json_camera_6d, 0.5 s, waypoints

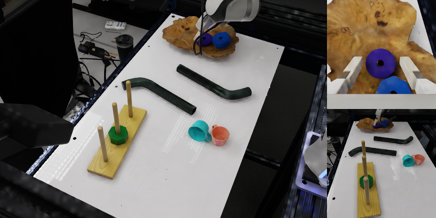R 171 -317 1357, -28 42 87, 68 -55 48, 78. Camera 870, 0 -66 -75
{"arm": {"position": [0.171, -0.317, 1.357], "rotation": [-0.677, -0.724, 0.132, 0.683, -0.551, 0.480], "gripper": 0.078}}

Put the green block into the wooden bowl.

{"arm": {"position": [0.171, -0.385, 1.277], "rotation": [-0.678, -0.723, 0.136, 0.683, -0.550, 0.480], "gripper": 0.080}}
